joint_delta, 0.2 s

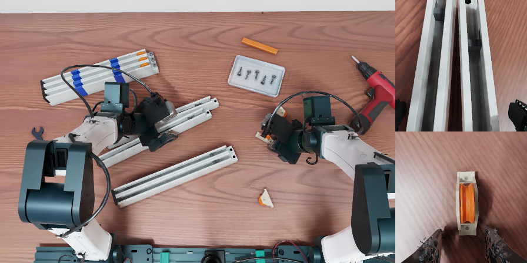R joints 4 97 43 -19 -25 -52, 307 -169 14, 24 43 -87, 85 -52 -2, 35. L joints -4 106 51 -13 40 54, 356 129 40, 27 -64 -72, -91 -41 2, 80. Camera 21 10 900, 34 4 -94, 1 -100 -4

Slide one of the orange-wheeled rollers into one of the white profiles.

R500500500500500500495 L508501500501513511496
